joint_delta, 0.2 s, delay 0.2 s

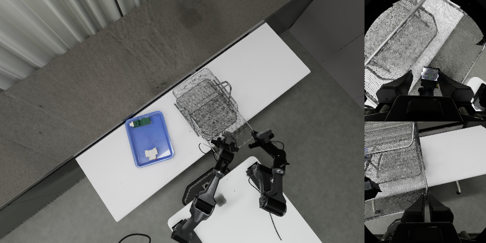R joints -59 50 -18 56 45 -82, 198 -380 123, 72 -9 -68, -18 -98 -6, 7. L joints -63 133 -122 3 56 -9, 266 -219 111, 26 -38 -89, -82 -57 0, 56. Camera 320 49 1340, 15 -11 -98, -59 -81 0

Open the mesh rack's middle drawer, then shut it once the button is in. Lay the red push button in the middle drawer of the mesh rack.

R500500500500500500495 L500471511501513503499
